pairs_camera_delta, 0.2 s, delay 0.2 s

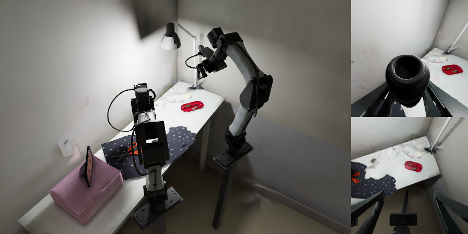R 153 -212 1222, -29 40 87, 79 -41 45, 98. L -164 -80 1210, -20 -35 92, 98 -14 16, 49. Camera 982, 0 -74 -67

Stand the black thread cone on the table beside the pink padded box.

L: position x=-92 y=+53 z=-107 rotation rx=-0.6 ry=-9.3 rz=-8.6 grip=-10
